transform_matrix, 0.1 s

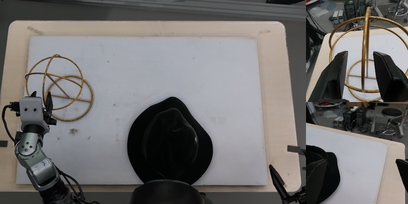R 180 -277 304, 88 40 -27, 40 -91 -3, 82. L 328 334 237, 92 7 -39, 2 -99 -13, 30. Camera 105 33 1074, 25 1 -97, 5 -100 0
right matrix: 0.254 0.405 0.878 0.180 0.085 -0.914 0.397 -0.277 0.964 -0.026 -0.266 0.304; gripper: 0.082
left matrix: 0.393 0.020 0.919 0.328 -0.109 -0.992 0.068 0.334 0.913 -0.127 -0.388 0.237; gripper: 0.030

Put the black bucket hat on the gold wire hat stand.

left matrix: 0.394 0.011 0.919 0.296 -0.102 -0.993 0.056 0.322 0.913 -0.116 -0.390 0.246; gripper: 0.050
